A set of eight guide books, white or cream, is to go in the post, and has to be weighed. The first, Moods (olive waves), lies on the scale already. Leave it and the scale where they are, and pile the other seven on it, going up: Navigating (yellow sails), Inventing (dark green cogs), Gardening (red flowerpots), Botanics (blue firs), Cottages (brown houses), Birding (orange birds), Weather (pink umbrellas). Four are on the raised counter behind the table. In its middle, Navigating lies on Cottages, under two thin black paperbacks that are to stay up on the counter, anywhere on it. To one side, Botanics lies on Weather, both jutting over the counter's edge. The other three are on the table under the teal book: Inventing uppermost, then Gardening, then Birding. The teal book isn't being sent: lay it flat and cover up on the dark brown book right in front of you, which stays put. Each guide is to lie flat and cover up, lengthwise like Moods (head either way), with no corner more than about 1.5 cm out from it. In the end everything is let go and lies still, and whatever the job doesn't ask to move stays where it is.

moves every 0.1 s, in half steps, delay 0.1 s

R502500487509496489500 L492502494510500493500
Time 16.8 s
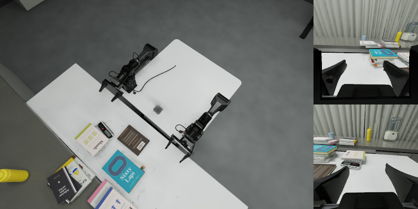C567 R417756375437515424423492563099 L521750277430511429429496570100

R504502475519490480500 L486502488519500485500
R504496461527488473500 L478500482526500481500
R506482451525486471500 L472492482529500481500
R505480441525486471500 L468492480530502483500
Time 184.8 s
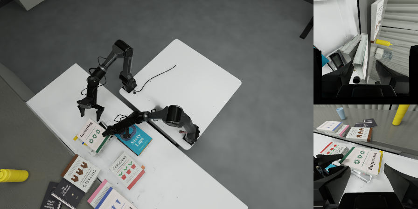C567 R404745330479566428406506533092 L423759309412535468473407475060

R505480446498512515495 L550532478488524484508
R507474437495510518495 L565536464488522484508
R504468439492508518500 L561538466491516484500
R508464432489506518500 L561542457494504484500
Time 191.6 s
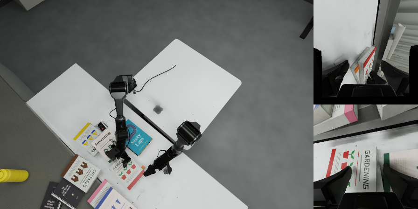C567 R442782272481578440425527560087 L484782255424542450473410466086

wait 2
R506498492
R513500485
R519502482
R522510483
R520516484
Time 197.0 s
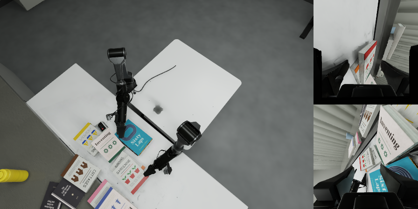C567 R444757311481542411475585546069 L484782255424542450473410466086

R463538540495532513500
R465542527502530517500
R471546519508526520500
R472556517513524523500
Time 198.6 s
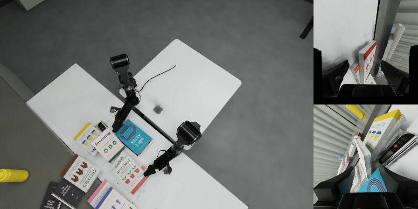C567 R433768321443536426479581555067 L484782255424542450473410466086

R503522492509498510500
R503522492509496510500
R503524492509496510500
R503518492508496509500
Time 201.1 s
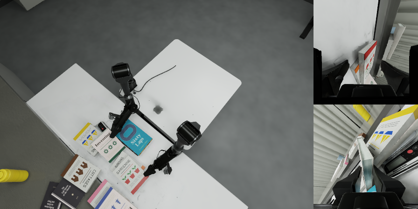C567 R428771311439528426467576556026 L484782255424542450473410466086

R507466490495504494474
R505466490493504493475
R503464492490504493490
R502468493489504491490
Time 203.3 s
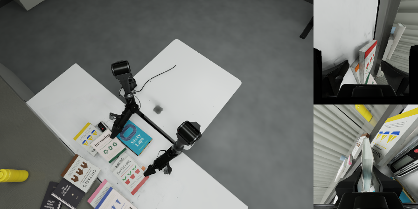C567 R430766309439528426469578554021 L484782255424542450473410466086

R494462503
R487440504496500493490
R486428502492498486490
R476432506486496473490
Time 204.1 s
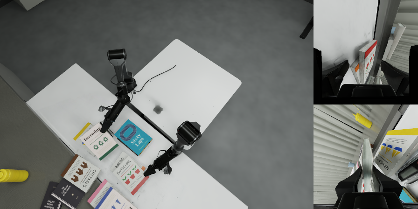C567 R418747315443527422486590541021 L484782255424542450473410466086

R451490515477488472490
R446502512478488476490
R440508509480488478490
R437510509480490475490
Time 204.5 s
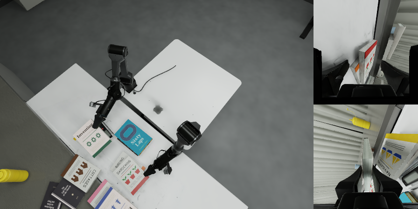C567 R407747320449523417497596529021 L484782255424542450473410466086

R433510507481490471490
R435518506487492468490
R442520505489494470490
R450514499490496474490
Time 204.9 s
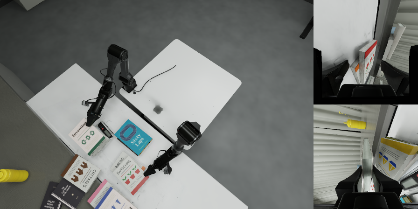C567 R397752323457527414509596526021 L484782255424542450473410466086

R463508493488498481490
R472504490488502487490
R476502489489504491490
R478502491490506493490
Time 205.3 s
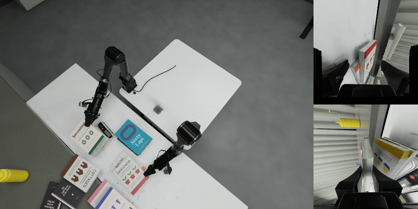C567 R395756323462529412514596526021 L484782255424542450473410466086

R478502493490508493490
R478502493489508491490
R479504495490508493490
R479508498492508491490
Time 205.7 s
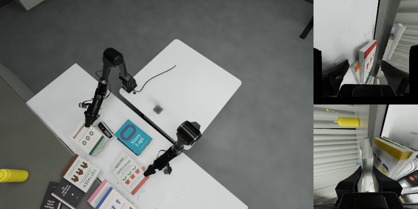C567 R395758323463529411514596525021 L484782255424542450473410466086

R482504498493508493490
R480498496492508494490
R480492496492510494490
R480490496492510494490
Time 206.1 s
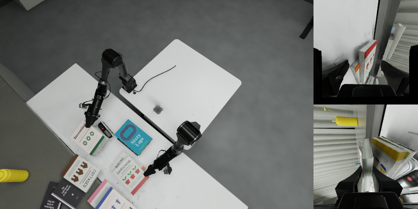C567 R395760323464529411515596525021 L484782255424542450473410466086

R480490496492510494490
R480490496492510494490
R482490498492510494490
R485490498493508495490
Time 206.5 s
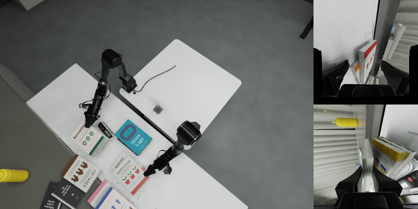C567 R393760323463529412517596524021 L484782255424542450473410466086

R492490497496504498490
R496492496
R500494497
hold
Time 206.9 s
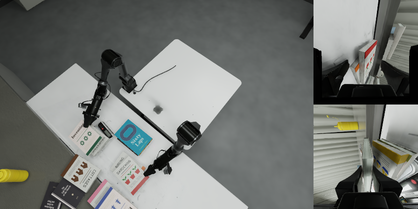C567 R392759323461527412519596521021 L484782255424542450473410466086

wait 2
R503518500
R506534500500502503490
R504540502
R507538505
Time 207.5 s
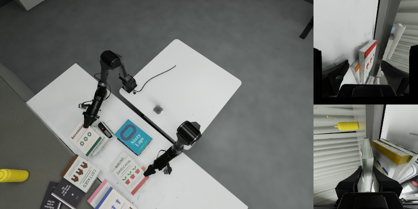C567 R392762322460526412518596520021 L484782255424542450473410466086

R505532506507500499504
R507528505512498495500
R507524505513498493514
R506528503516498491509
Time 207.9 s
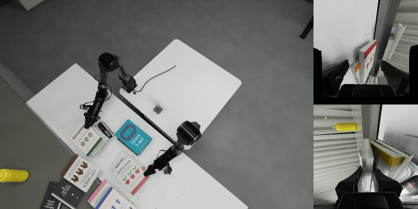C567 R392764322459527413519596521025 L484782255424542450473410466086

R507530505519498491519
R507534505522498491513
R516532518519496494509
R526530531516496496500
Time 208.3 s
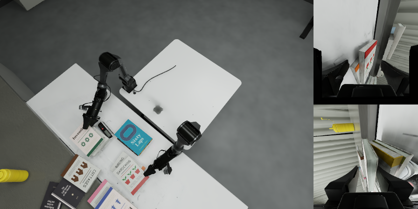C567 R391764322460532414524594524045 L484782255424542450473410466086

R534528540514498498500
R536532545516498496500
R528534537514498498500
R524534535514500498500
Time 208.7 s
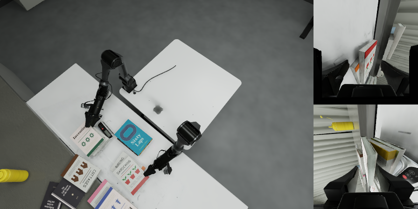C567 R395764325461532413523594524045 L484782255424542450473410466086

R524534535514498498500
R524532535513498499500
R519534529514500498500
R519542529516500496500
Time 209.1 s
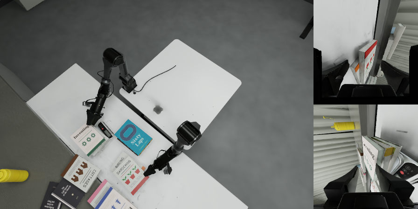C567 R397762328461530413522595522045 L484782255424542450473410466086

R520546531519498497500
R521548532519498497500
R523546533517500495500
R521548532517500495500
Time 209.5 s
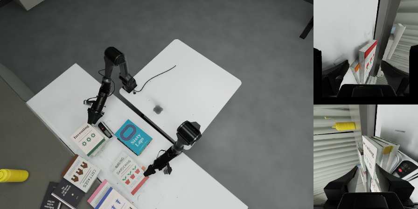C567 R399762330461530413522595522045 L484782255424542450473410466086

R519548526519498497500
R513546520519498497500
R510546520519498497500
R509548519519498497500
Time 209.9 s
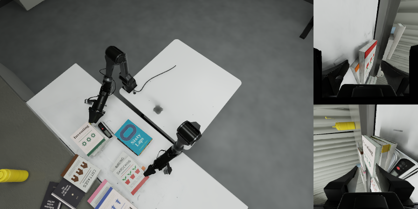C567 R400761331461529413522595522045 L484782255424542450473410466086

R509548519517500495500
R509544516517500495500
R505536512513500496500
R503524506509500498500
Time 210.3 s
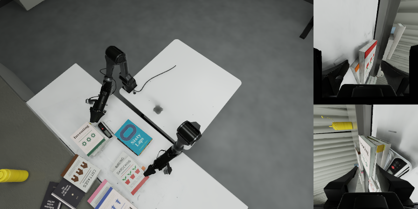C567 R401765333462535414523593527045 L484782255424542450473410466086

R501512501
R501506501
hold
hold
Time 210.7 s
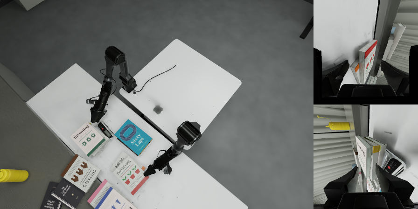C567 R401767333462537415524593529045 L484782255424542450473410466086

hold
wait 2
R499476499505498514500
R499452499510496529500
R499430499514494539500
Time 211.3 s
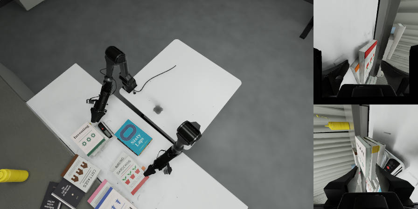C567 R402766334461538416519592533045 L484782255424542450473410466086

R494416497514494544500
R493416495514494544495
R495420494515494546495
R489436483521494541493
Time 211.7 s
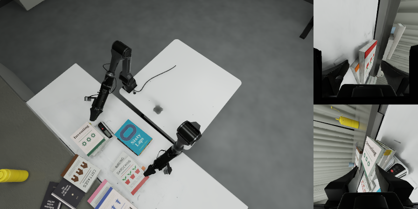C567 R401755334457536417494591542041 L484782255424542450473410466086

R484452474525494536495
R477472464530492532494
R476484457533490530500
R475494452536490527494
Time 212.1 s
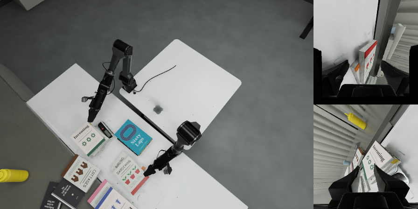C567 R398750329454540421475580555034 L484782255424542450473410466086

R475498452537490526495
R475498452537488523494
R477496451537488523500
R475496449537486523494
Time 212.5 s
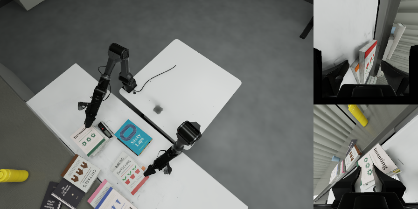C567 R394751321454551428462563568027 L484782255424542450473410466086

R475494452539484524495
R475492452537482523493
R475490452537482520495
R475488452536480518493
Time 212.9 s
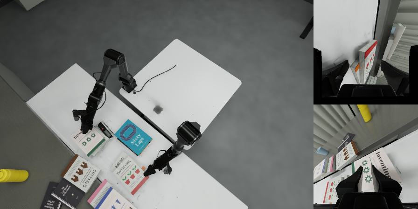C567 R390753312455562435448541575018 L484782255424542450473410466086

R476486454536480518495
R476486454536478518493
R475486452535476517495
R472488449533472513500
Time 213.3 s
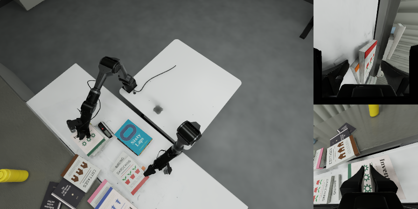C567 R385755303458571444436520574009 L484782255424542450473410466086

R471490448531470510500
R472490452528470507500
R473486459525474507500
R477478475518482505500
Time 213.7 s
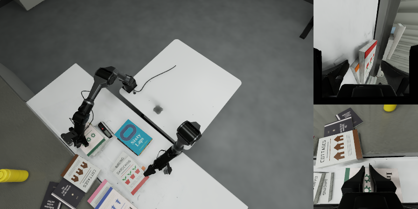C567 R381760292466579450422506562009 L484782255424542450473410466086

R484478488511488503491
R490476495506492503491
R492474500503494503500
R493470501503496503500
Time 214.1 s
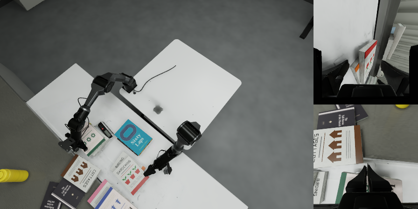C567 R379764288469583453417501556000 L484782255424542450473410466086

R493466504
R494464505500500503500
R494462505500500503500
R496462504500498503500
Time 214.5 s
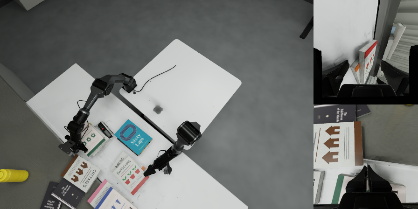C567 R378767286470584455416499554000 L484782255424542450473410466086

R495458507
R497452508
R498448510
R500446511494504503500
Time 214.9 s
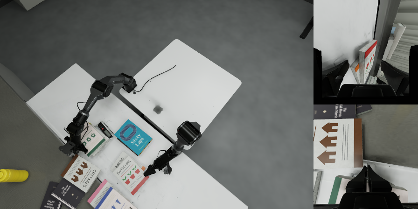C567 R378769286470585456415497552000 L484782255424542450473410466086

R500444511494504503500
R500444511493504501500
R500450511494504500500
R498462507
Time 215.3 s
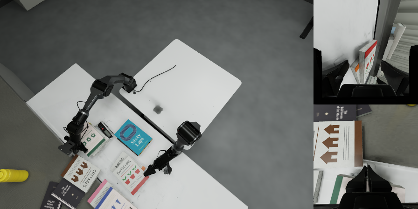C567 R378765287470584455415498553000 L484782255424542450473410466086

R498478504
R500494503
hold
hold
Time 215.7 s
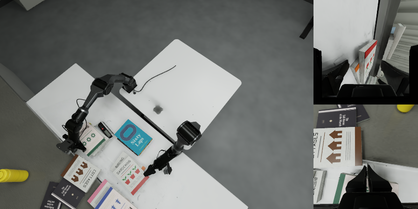C567 R377762287469583454416498553000 L484782255424542450473410466086

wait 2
R500518500
R501532499
R501540499
R500538497
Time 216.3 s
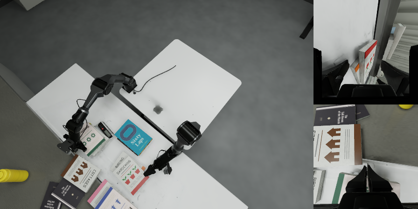C567 R378765288470584455416498554000 L484782255424542450473410466086

R502532496
R504520499
R510512502
R514510506
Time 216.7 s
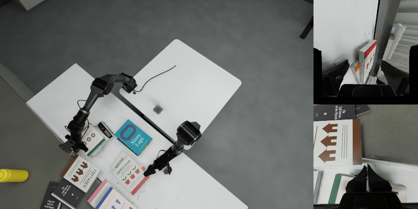C567 R378768288469583454416499554000 L484782255424542450473410466086

R518512508
R518514511
R521516511
R518516505
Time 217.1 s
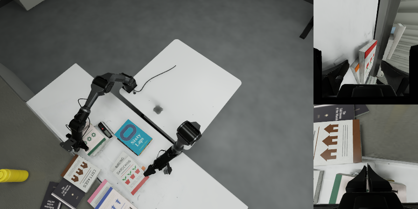C567 R379768289469582453417500555000 L484782255424542450473410466086

R514518503506496500500
R513518502506496500500
R513518502506496500500
R511518500506496500500
R511518500506496500500
R511516500504498499500
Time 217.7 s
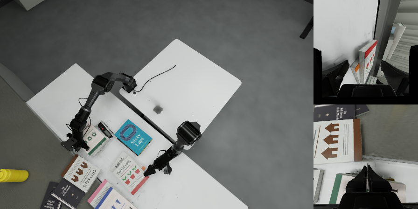C567 R380768289468582453416499555000 L484782255424542450473410466086

R510516502
R507514502
R506512503
R504510504
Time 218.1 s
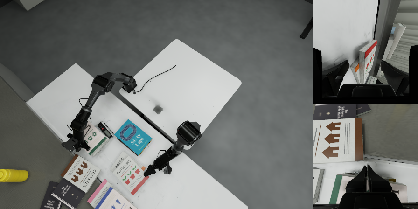C567 R380768289469582453416499554000 L484782255424542450473410466086

R501510504
R501510504
R501508504
R501508504
R500508503
R500506503
R500506503
R500506503
R500506503
R500504503
R500504503
R500504503
R500504503
R500504503
R500504503
R500504503
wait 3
R496486498 L493500490
R493472498 L487500480
R490458495 L480500472
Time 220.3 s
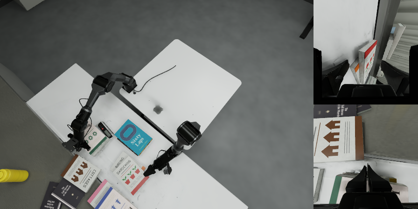C567 R381769290470584455416499554000 L483782255424541450473410466086

R489442491 L480500469500502500500
R479416495485500511514 L480500469
R470392500474500519506 L480500469
R457378512465504524505 L479498471500502500500
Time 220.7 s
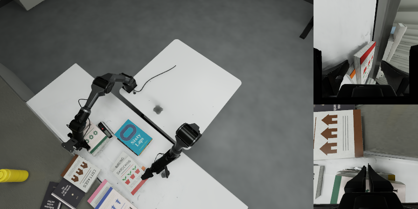C567 R381767292471587459416498555007 L480782250423541451473410467086

R450372522459508527500 L480498469
R439378529461512528511 L485488478500502500480
R433388537463514528510 L493480487500502500480
R432394541463516528514 L499478496500500500467
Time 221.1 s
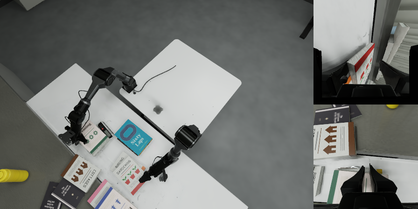C567 R376759301464581454420498560015 L478783247424543452471411466068

R430396542465518527509 L499466496498500504477
R432396541466518528513 L497460494495498507465
R433396543466516528509 L496460496494500508476
R443400547472510526515 L493456493495500507465
